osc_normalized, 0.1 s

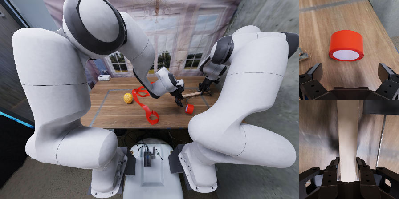R 549 -535 34, -16 22 -96, -97 -22 11, 23. L 355 -262 113, -24 -60 -76, -94 33 4, 85. Camera -86 14 636, 68 -1 -73, -4 -100 -2

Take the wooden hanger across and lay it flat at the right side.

[0.001, -0.004, -0.005, 0.000, 0.000, 0.000, 1.00, -0.010, -0.016, -0.008, -0.012, -0.002, -0.006, -1.00]
